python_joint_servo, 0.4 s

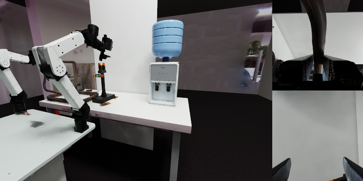R joints 2 62 88 -43 8 98, 313 -311 448, 96 -8 -28, -27 12 -96, 65. L joints 31 68 61 6 53 94, 379 355 386, 91 -41 -4, 3 -3 100, 20. Camera -436 -820 377, 90 37 -23, 38 -92 -1
right.servo_j([0.029, 1.074, 1.531, -0.747, 0.135, 1.702])
right.gripper.move(0.065)
left.servo_j([0.539, 1.189, 1.062, 0.099, 0.917, 1.637])
left.gripper.move(0.020)

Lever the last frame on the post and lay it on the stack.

left.servo_j([0.539, 1.192, 1.056, 0.065, 0.942, 1.633])
left.gripper.move(0.000)
